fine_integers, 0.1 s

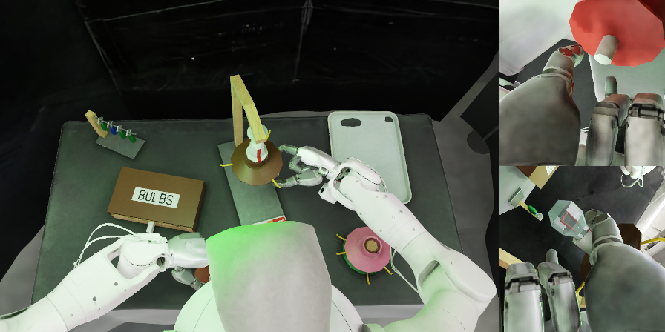R 464 -45 169, -18 92 -34, -98 -19 0, 61, tips -55 -60 201, -53 -133 200, -26 -78 97, -6 -80 91, 13 -86 81. L 209 123 92, -31 -30 -90, 66 -75 2, 46, tips -49 70 197, -49 125 197, -25 79 97, -4 81 92, 15 86 82. Camera 48 38 1169, 40 -2 -92, -3 -100 0
46431,-4515,16943,-16254,13425,11411,6104,-5519,-5983,20054,-5307,-13259,20047,-2564,-7754,9662,-557,-8040,9058,1305,-8644,8058,20933,12321,9206,27176,10186,-5997,4561,-4938,7009,19681,-4866,12516,19726,-2481,7854,9727,-386,8079,9247,1476,8566,8189

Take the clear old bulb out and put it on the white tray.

46420,-4504,16944,-16239,13431,11418,6315,-5481,-6068,20053,-5286,-13207,20047,-2561,-7749,9666,-557,-8040,9058,1299,-8654,8050,21177,12565,10886,27192,10211,-5964,4828,-4937,7010,19681,-4862,12506,19725,-2480,7852,9730,-386,8078,9247,1473,8572,8184
